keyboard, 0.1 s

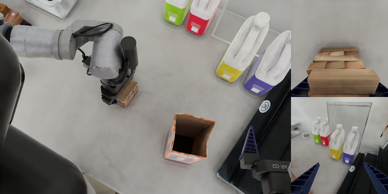R 293 597 106, 8 26 96, 100 -4 -7, 103. L -77 832 280, 0 100 -1, 55 0 84, 77. Camera 852, 0 95 30, 100 0 0

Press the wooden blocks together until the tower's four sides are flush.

L> a1 f1 w1 x3
